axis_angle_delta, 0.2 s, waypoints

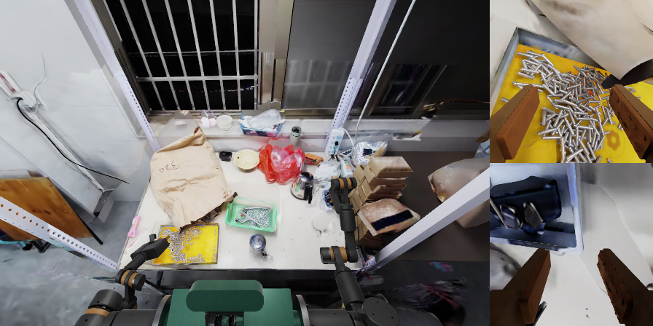R 564 -509 94, 17 -1 -99, -98 -10 -17, 29. L 383 384 93, 76 -20 -61, 7 -92 40, 44. Camera -41 -54 1179, 64 2 -76, 0 -100 -3

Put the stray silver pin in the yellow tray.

right position: -3.4 0.5 0.6; rotation: 0.10 -0.12 -0.99 0.4; gripper: 2.9
left position: -1.1 -4.2 0.1; rotation: -0.44 0.74 -0.51 13.0; gripper: 3.6
